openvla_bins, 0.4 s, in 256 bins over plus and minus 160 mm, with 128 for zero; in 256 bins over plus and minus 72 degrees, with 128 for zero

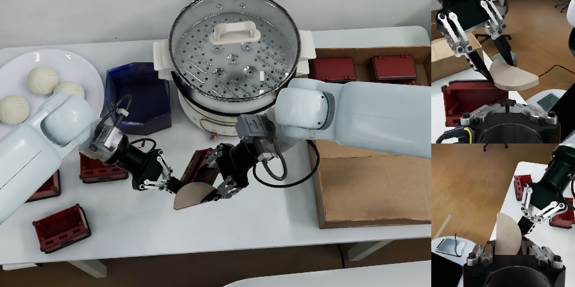R -30 94 943, -60 52 61, -31 -85 42, 45. L -60 106 986, 72 52 45, -42 85 -31, 3. Camera 1094, 0 -39 -92

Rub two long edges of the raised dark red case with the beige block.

145 94 141 128 128 128 0 128 128 128 128 128 128 0
